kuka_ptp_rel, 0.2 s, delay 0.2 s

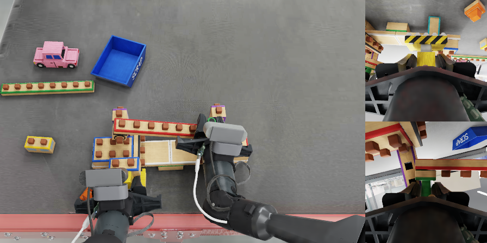R joints 52 88 -39 73 -54 -31, 348 -102 158, 96 2 -28, 4 97 23, 18. L joints -72 74 -45 56 62 -104, 218 86 136, 76 -5 -65, 0 100 -7, 31. Camera -6 -4 840, 46 -5 -88, -4 -100 3

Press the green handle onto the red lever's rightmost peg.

R: PTP_REL {A1 1.27, A2 -0.21, A3 -3.52, A4 3.07, A5 -1.59, A6 -8.70}
R: GRIP(15.7)
L: PTP_REL {A1 -0.05, A2 0.22, A3 0.00, A4 0.09, A5 -0.08, A6 -0.24}
L: GRIP(0.0)
